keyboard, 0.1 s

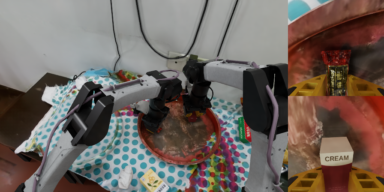R 202 632 461, 0 100 0, 100 0 3, 22. L 43 652 414, -3 100 -2, 55 4 84, 22. Camera 674, 0 75 66, 100 0 0

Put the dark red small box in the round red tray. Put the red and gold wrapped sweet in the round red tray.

R> f3 x20 L> f2 x20
